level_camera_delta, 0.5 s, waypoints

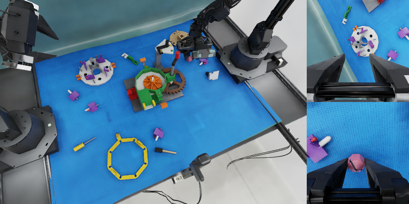R 188 631 567, 0 100 0, -98 0 -19, 26. L -261 348 345, 42 81 41, -16 51 -85, 40. Camera 646, 2 89 46, 100 -2 0

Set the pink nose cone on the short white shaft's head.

R500482500500500500474 L500501500500500500501
